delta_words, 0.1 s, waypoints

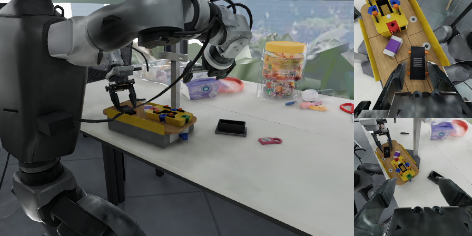R 60 175 668, -26 68 69, 93 0 36, 82. L -149 296 801, 32 77 -55, -85 -1 -52, 42. Camera 359, 0 38 92, 100 0 0

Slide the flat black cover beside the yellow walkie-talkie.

R left 20 down 28 away 18 tipaway 0 close 3 L left 5 up 35 away 10 tipnear 1 cw 1 open 2
